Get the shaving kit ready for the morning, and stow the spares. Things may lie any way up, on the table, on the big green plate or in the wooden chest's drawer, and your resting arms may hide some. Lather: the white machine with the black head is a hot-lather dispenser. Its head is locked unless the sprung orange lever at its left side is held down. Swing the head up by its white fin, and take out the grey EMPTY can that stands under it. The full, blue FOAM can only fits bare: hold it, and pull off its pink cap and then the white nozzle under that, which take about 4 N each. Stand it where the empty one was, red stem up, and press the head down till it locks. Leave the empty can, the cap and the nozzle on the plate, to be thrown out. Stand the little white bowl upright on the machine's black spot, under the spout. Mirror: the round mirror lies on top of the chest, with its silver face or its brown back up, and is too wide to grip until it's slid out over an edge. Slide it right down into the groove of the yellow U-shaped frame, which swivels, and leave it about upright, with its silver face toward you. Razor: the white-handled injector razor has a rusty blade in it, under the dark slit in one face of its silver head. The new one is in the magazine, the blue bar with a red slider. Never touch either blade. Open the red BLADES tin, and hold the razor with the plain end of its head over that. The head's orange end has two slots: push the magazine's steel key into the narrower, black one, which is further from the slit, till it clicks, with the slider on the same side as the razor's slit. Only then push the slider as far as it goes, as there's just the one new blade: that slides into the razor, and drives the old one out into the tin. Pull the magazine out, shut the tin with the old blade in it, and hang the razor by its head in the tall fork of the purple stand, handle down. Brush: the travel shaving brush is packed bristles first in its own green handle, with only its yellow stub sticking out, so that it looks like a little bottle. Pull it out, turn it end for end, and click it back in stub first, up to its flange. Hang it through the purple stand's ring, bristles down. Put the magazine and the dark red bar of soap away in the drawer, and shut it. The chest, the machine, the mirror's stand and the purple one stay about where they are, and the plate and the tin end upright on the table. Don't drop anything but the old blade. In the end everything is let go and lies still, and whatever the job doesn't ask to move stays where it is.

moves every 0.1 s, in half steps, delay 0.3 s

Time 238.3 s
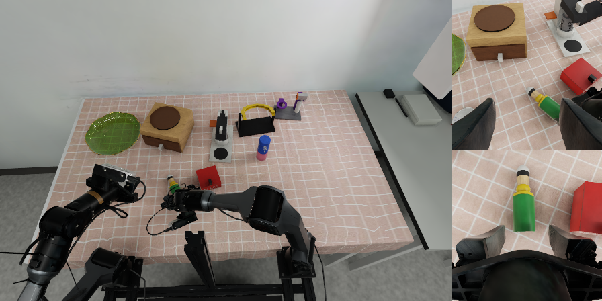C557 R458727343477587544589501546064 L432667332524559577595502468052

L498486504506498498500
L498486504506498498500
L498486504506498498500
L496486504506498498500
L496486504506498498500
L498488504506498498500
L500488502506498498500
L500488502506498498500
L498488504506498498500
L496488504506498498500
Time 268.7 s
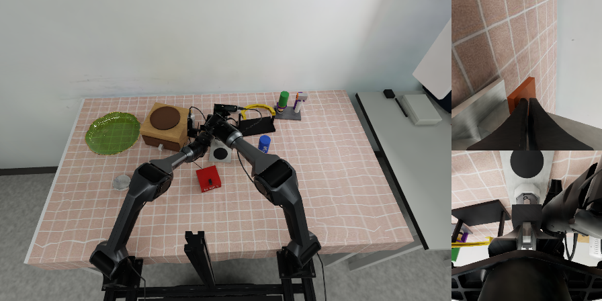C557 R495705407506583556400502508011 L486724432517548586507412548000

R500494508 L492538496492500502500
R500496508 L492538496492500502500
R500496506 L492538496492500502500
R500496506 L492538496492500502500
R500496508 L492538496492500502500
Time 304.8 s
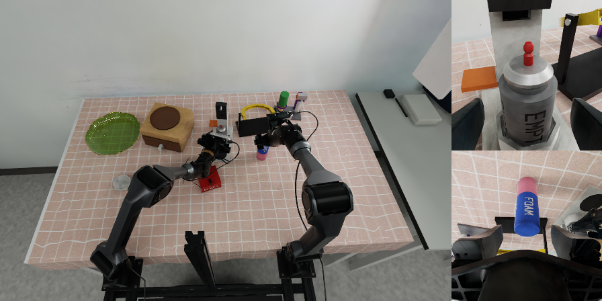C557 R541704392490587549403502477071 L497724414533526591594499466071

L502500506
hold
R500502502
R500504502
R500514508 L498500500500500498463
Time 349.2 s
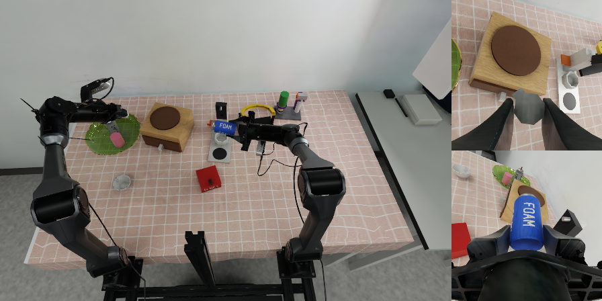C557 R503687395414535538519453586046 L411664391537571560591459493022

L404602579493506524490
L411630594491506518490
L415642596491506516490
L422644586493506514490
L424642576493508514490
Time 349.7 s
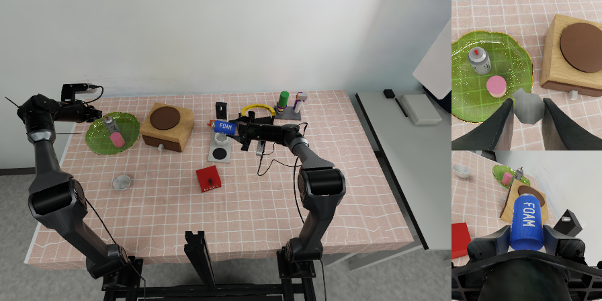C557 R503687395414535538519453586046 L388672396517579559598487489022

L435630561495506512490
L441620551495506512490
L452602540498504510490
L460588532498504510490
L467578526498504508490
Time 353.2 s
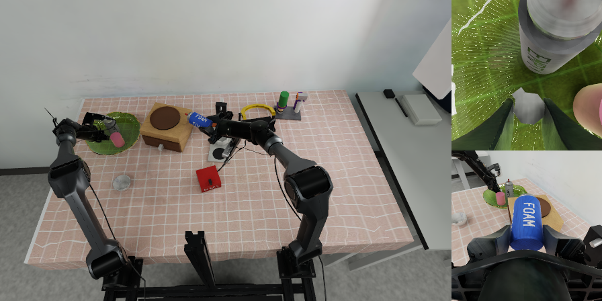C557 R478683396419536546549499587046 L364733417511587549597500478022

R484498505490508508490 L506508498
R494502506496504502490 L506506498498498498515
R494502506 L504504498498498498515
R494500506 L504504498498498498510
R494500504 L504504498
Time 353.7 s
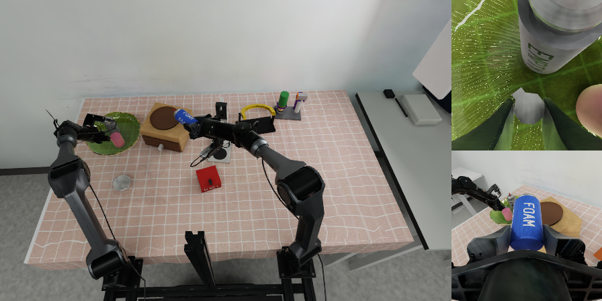C557 R468680395421535550559523577046 L364734417511586549597500478024

R494502504 L504504498
R494502504 L504504498
R494502502 L502502496
R494502504 L502500494
R494502504 L501486488
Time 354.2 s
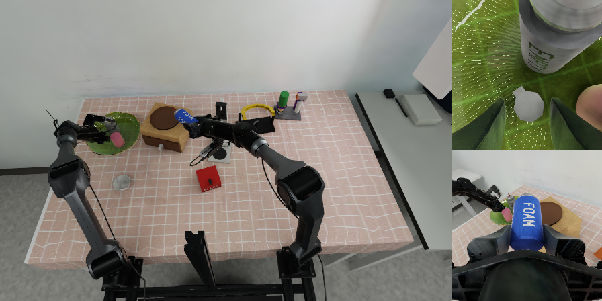C557 R468680395421535551560524577046 L364734417511586549598500478035

R494502502 L499472480
R494502504 L501452476
R494502504 L503440472500498496500
R494502502 L513442479500498494536
R494502502 L523448485500496490536
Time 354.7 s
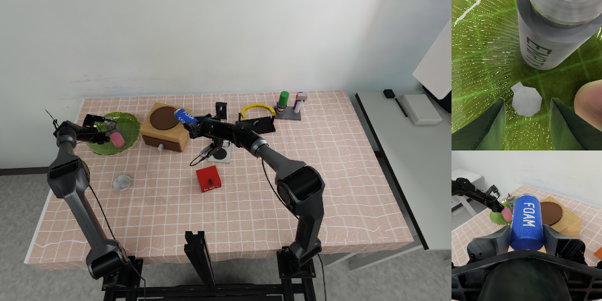C557 R468680395421535551560524577046 L364733416511587549598500478035

R494502504 L534452494501496488522
R494502504 L540454498501494486500
R494502502 L552446503501492482500
R494502502 L564436505501492480500
R494502502 L578424506503492476500
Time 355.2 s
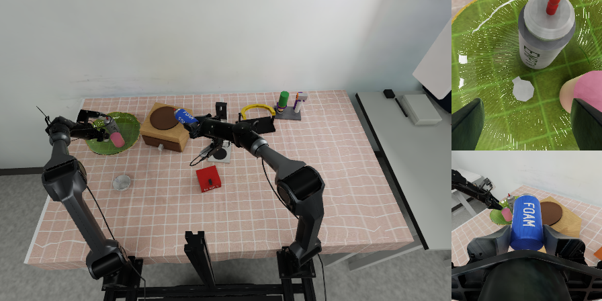C557 R468680395421535551560524577046 L365723413511586550598498481071

R494502502 L584414506503492476500
R494502502 L600406505503490470500
R494502502 L614404504504486466500
R494502502 L636404499502484456500
R494502502 L654406493500482450500
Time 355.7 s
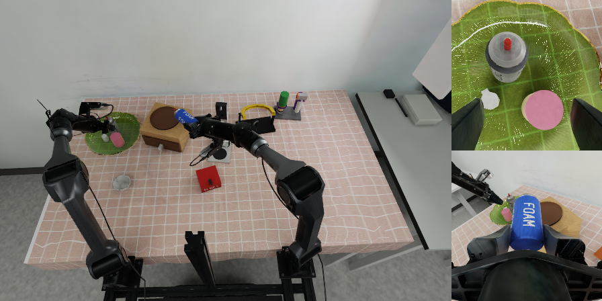C557 R468680395421535551560524577046 L376711415518583552598486488071

R496502502 L665410482497482444500
L669412474493482442500
L668410464491484439500
L664410456487484439500
L661416446485486437500
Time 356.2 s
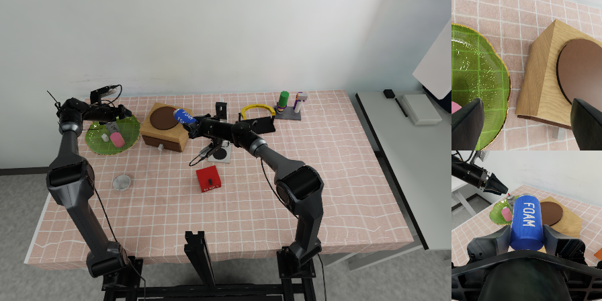C557 R467680396421535551560523577046 L402692415533575556591459501071

L657420438481486437500
L647440433479490439500
L637458433479492443500
L613480437480492449500
L595494443480492455500
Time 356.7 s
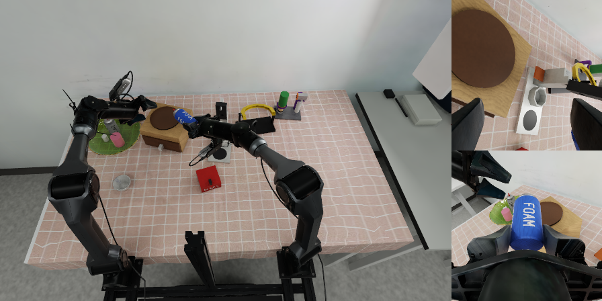C557 R467680396421535551560523577046 L434676406555563555567428516071

L566498457486494467500
L546496468489496477500
L525492481497498488500
L515490489498498492500
L510492494
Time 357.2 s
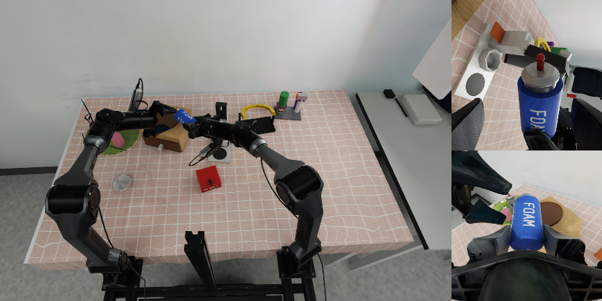C557 R467680396421535551560523577046 L453674395569552550542415531071

L508492494
L508492494
L508492492
L508492492
L508492492
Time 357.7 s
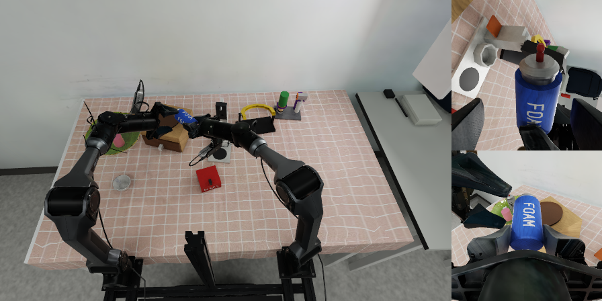C557 R467680396421535551560523577046 L455674394570551551539414533071

L508492492
L508492494
L506494496
L504496496
L502498498
L502498498
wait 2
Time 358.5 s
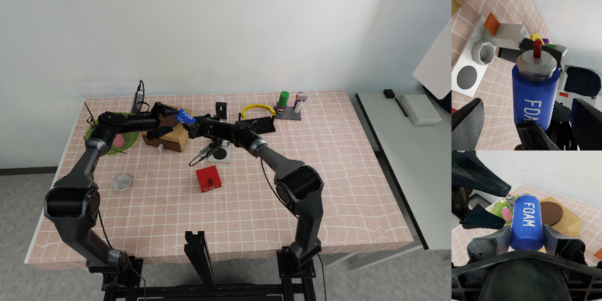C557 R467680396421535551560523577046 L455673394570550551538413532071

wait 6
L504500500
L508502504502500500500
L517506513504500502500
L525510521
L529514525504502502500
L529518529
L525518529
L521518527
L515514521
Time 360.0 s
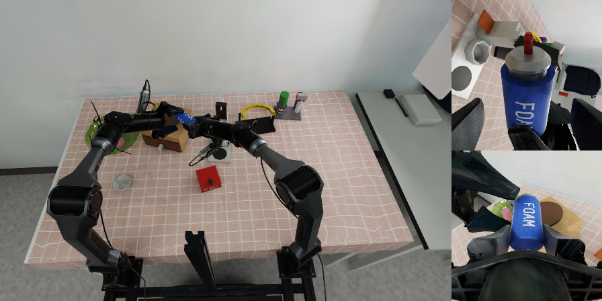C557 R467680396421535551560523577046 L460674395571549551538413531071

L509510516
L503506514
L501504512
L500504510
L500506510
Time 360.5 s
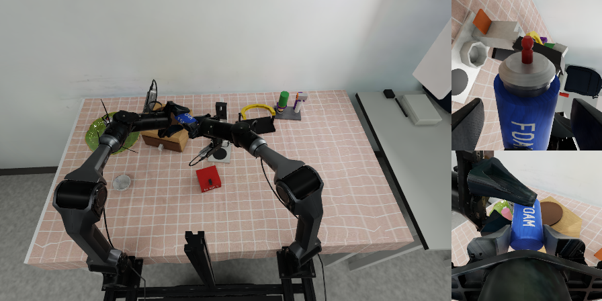C557 R467680396421535551560523577046 L464676398571549551538413531071

L500506508502500502462
L500506508502498502462
L500506508502498502477
L500502508502500502489
L500502508502500502489
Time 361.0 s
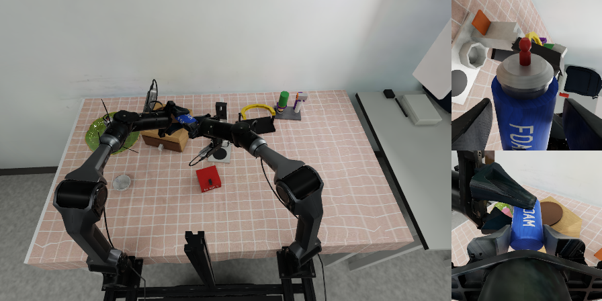C557 R467680396421535551560523577046 L464676399571549551539413530051

L500502508502500502489
L500502508
L500502508
L500502506
L500502506
R500502498500500502526 L498502504
R500502498500500500527 L498502504
R500502498500500500518 L498502504
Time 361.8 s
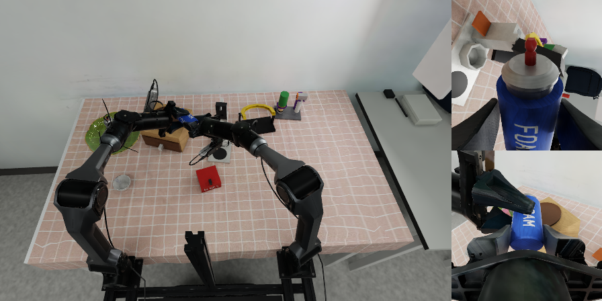C557 R467680396422535552560523576046 L464676399571549551539413530045

R500504498
R500504498 L498496500
R500504498 L498496500
R502504500 L498496500
R504504500 L498496500
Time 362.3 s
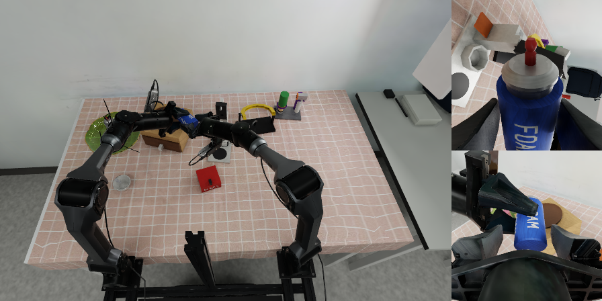C557 R467680396421534551560523577071 L464677400570550551539413530045

R504504500 L498494500
R508500496 L498498500
R514498493
R531488483 L496522504507496516490
R545480474 L494546506511494531490
R556470469510494492500 L490576510529494561490
R558466463519490487500 L485592511544494584490
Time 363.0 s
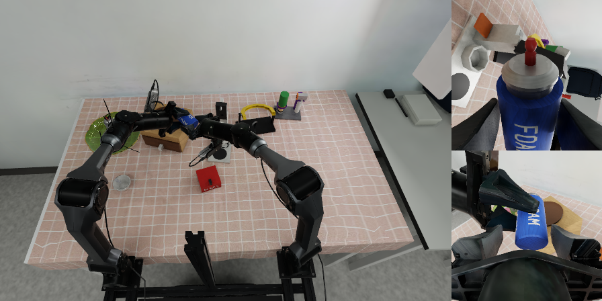C557 R467680395421535551560523576071 L464678400570550551540413530045

R558458457541480472500 L499580526565502595490
R558454451558474459500 L514558541577510596490
R567452441577466442500 L547542554582520584490
R575454436587460432500 L573544560581524572490
R585462430594456420500 L596542545573530556490
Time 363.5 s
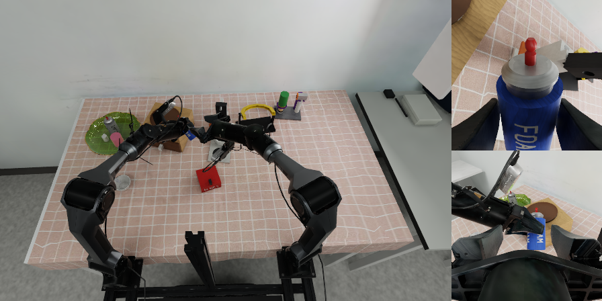C557 R478673388421535551556508582071 L465695401542562566577437510045

R592470428598456415500 L611538529566536543490
R598480429597458409500 L612526507557536529490
R602488429595458406500 L608514495553534521490
R609498433591460400500 L586498492542528510490
R613504435587462398500 L565488491534522506490
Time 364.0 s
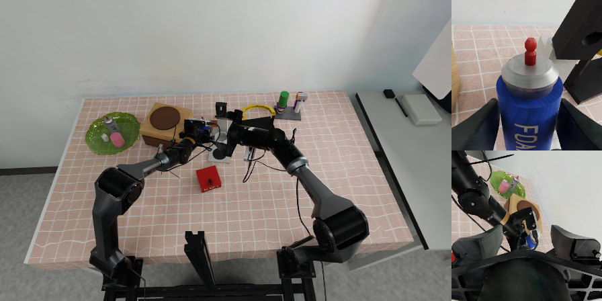C557 R493662374425541551517437576071 L483709409535542584594482470045

R619512438581464392500 L534480498522512501490
R623516438578468388500 L516476501514506497490
R631518440572470383500 L506476504508502496490
R639520443568472379500 L504478504506500496490
R637518447558478381500 L502480504506500496490
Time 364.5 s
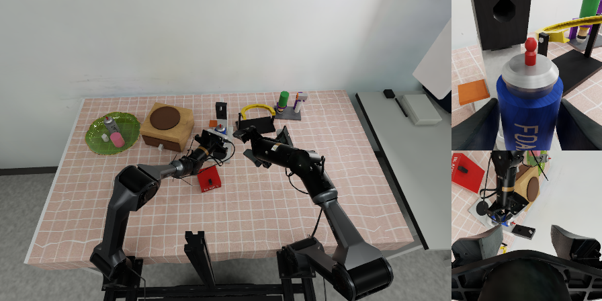C557 R513660359441553561448417522071 L497714406546529584588498453045

R631518448550482384500 L502480504506500496490
R606512461534488410500 L502482502506500496490
R581508472523494431500 L502482502506500496490
R545504486512496463500 L502482502506500496490
R524504497505500480500 L502482502504500496490
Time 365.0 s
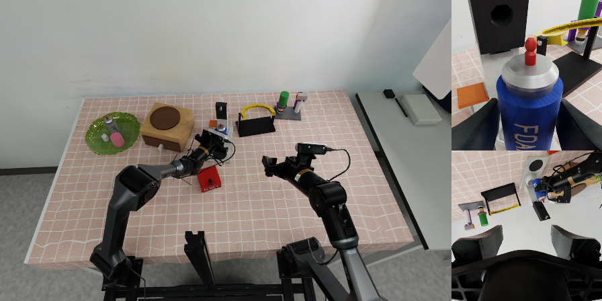C557 R539663345473557577404478483071 L497713407546528584588498452045

R510502500502500490500 L502482502504500496490
R506500500 L502484502
R504500502 L500484502
R504500502 L502484502
R506500502 L500486502
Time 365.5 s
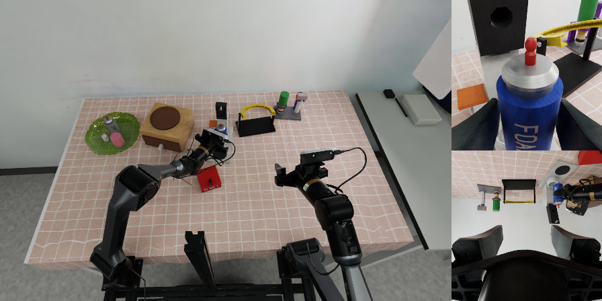C557 R546663342483556581402500480071 L497713407546528584588499452045

R506500502 L500486502
L502486502
L500488502
L500486502
L502486502
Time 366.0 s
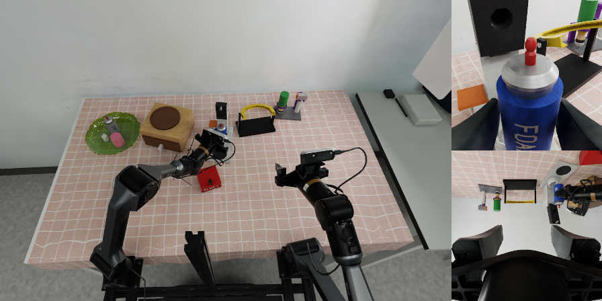C557 R546663342484556581402501480071 L497713407546527584588499452045

L500488502
L500486502
L500488502
L500488502
L500488502
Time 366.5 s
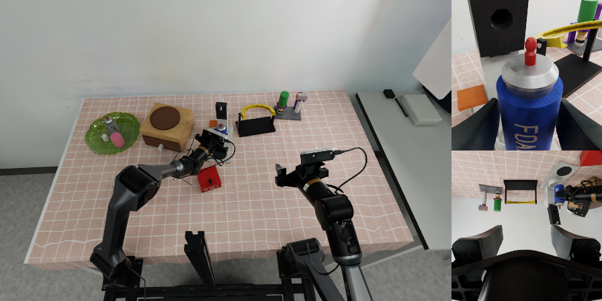C557 R547664343485556581402502480071 L497712407546527584588499452045

L500488502
L500488502
L500488502
L500490502
L500492502
L500492502
L500492502
L500494500
L500494504
L500496506
L499500512498500502490
L497506520496500504490
L497516526492500506490
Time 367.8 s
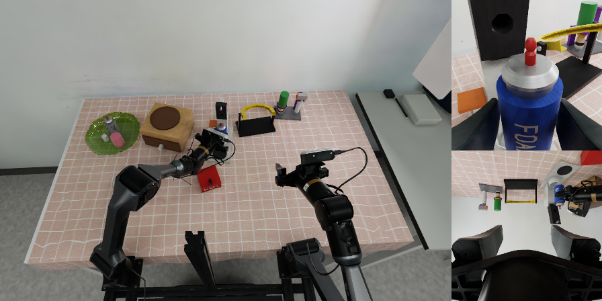C557 R547664343485556582402502480071 L498711407547526585588498452045

L495528530490500510490
L493536530488500509490
L493538526488500509490
L495536518490500506490
L495536512492500506490
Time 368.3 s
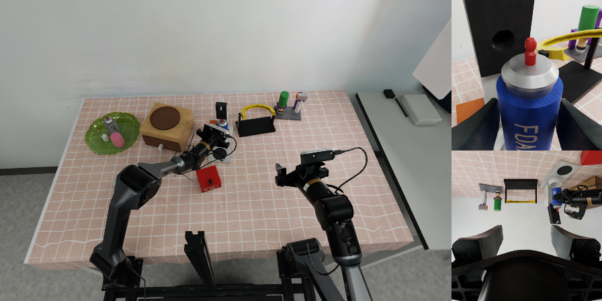C557 R547664343485556582402502480071 L499710411547527584588499452045

L496532506494500504490
L496528504
L496520504
L496516504
L494512502
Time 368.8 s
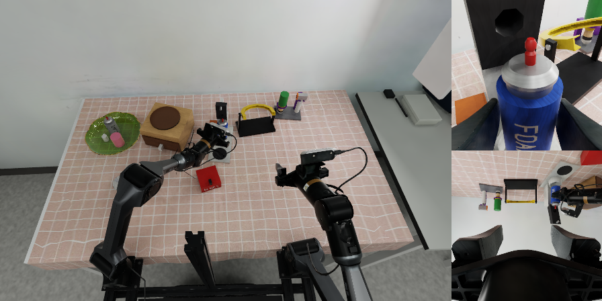C557 R547664343485556582402502480071 L499715414546531583587499451045

L494512502
L494514502
L494514502
L494514502
L494514502
L494514502
L496512500
L498508500
L500504498
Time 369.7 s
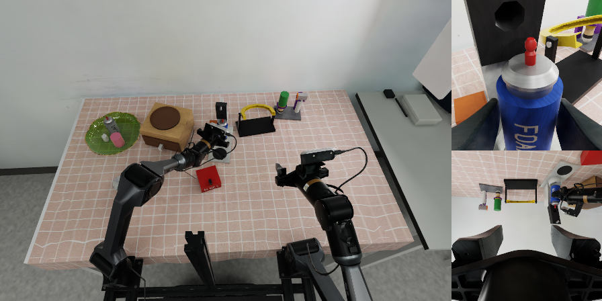C557 R547664343485556582402502480071 L498715414546532583587499451045

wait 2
L498502500
L498504500
L496506502
L494506502
L494506502
L494506502
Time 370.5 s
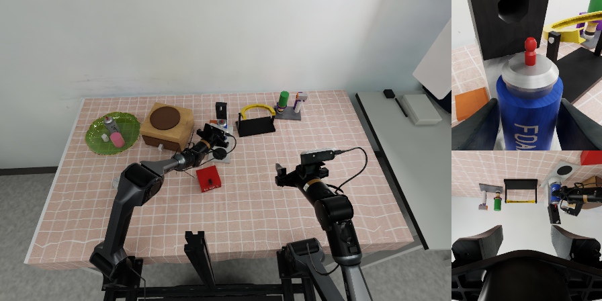C557 R547664343485556582402502480071 L498716415546533583587499452045

L496504500
L498504500
L500504498
L500504498
L500504498
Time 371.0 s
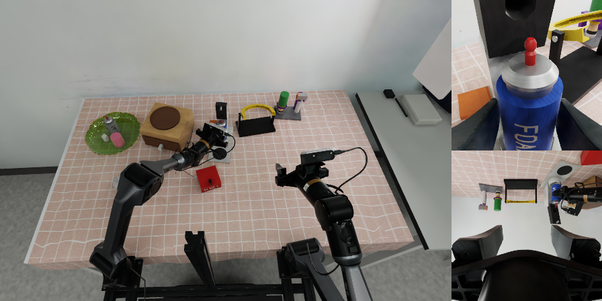C557 R547664343485556582402502480071 L497717415546533583587499452045

L498504498
hold
hold
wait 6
L500500500
L500502500
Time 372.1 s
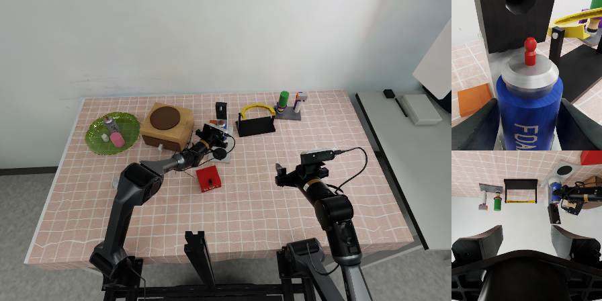C557 R547664343485556582402502480071 L497718415546533582587499452045

L500506500
L502510500
L500514500
L500516500
L500516500
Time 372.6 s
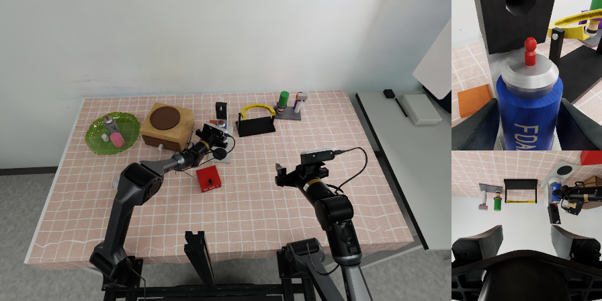C557 R547664343485556582402502480071 L497718415546533583587499452045

L500516500
L500520500
L500526498
L500532498
L498540496
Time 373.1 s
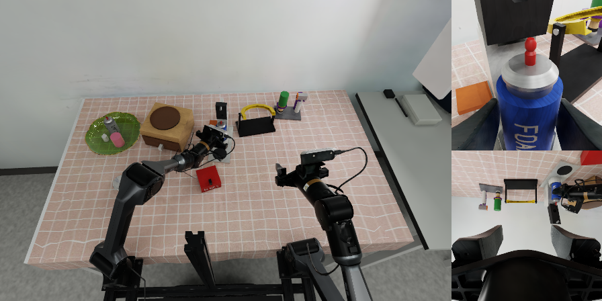C557 R547664343485556582402502480071 L497719415546532583588499452045

L498542496494500504490
L498542496492500506490
L496540494492500506490
L496540494492500506490
L496538494490500506490
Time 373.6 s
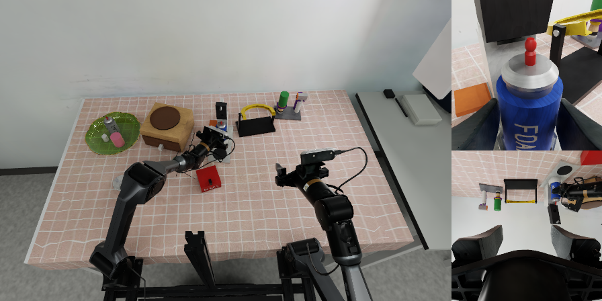C557 R547664343485556582402502480071 L497720416547529584587499452045

L496538494490500506490
L496538494490500506490
L496538494490500506490
L494538494490498506490
L494538494490498506490
L496538494490500506490
L494538494490500506490
L494538494490500506490
L496538494490500506490
L494538494490500506490
L494538494490498506490
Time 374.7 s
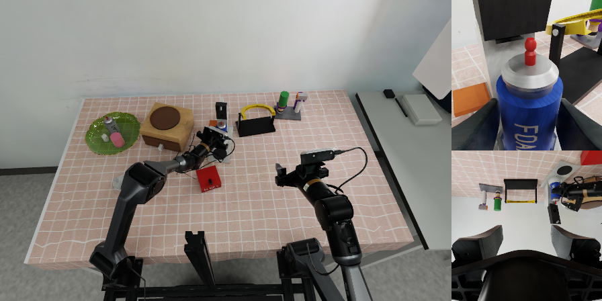C557 R547664343485556582402502480071 L498720416547528584587499451045

L494538494490498506490
L496536494490500508490
L494538494490500508490
L494538494490500508490
L494538494490500508490
L496538494490500506490
L496538494490498506490
L494538494490498506490
L494538494490500508490
L494538494490500508490
L494538494490500508490
L496534494490500508490
L496530494490500508490
L496522496490500508490
L496512496490500508490
L496508496492500508490
L496504496492500508490
L496502496494500506490
L496504496494500506490
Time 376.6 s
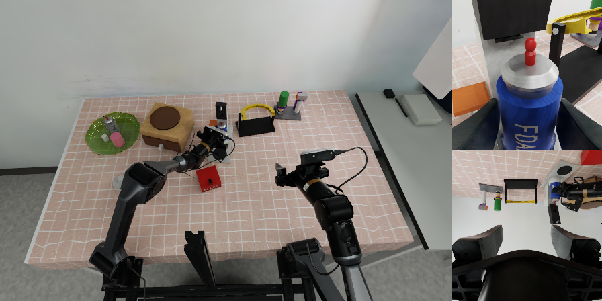C557 R547664343485556582402502480071 L498721416547529583587499451045

L496504496494498504490
L496504498494500504490
L496508498496500504490
L496512498496500504490
L496516498496498504490
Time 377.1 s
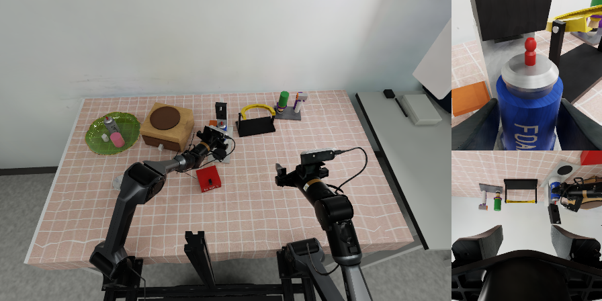C557 R547664343485556582402502480071 L498721416547531583587499451045

L496520498496498504490
L498524498496500504490
L496528498496500504490
L498530498496500504490
L496530498
L496528498
L496526498
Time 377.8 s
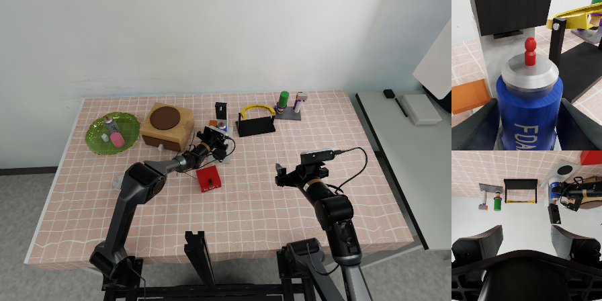C557 R547664343485556582402502480071 L498722416546531583587499451045

L496522498
L496518498
L496518498
L496516498
L496516498
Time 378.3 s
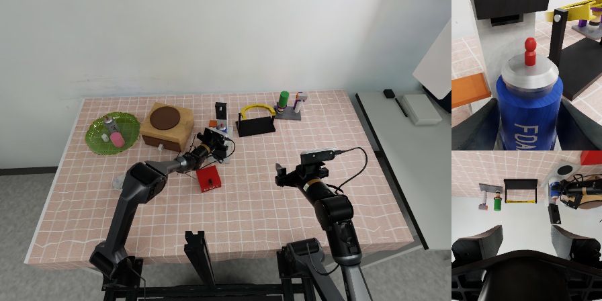C557 R547664343485556582402502480071 L498724416546531583587499451045

L496516498
L496516498
L496516498
L496514498
L496514498
L498514498
L498514498
L498512498
L498512498
L496512498
L498512498
L498512498
L498512498
L498512498
L498512498
L498512498
L498512498
L498510498
L498510498
L498508498
L498508498
L498510498
L498510498
L498512500
L500514500
L500512500
L500510500
L500510500
L500510500
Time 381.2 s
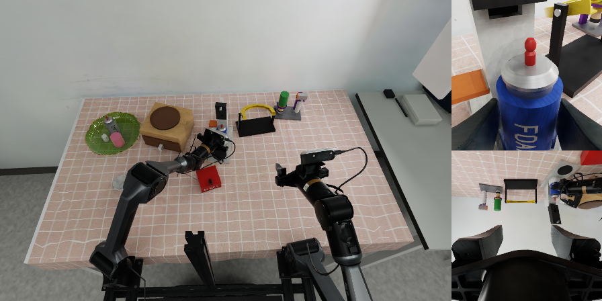C557 R547664343485556582402502480071 L498725416546532583587500451045

L500510500498500500521
L500510500498500500521
L500506500498498500514
L502490502
L504482502
L504480502
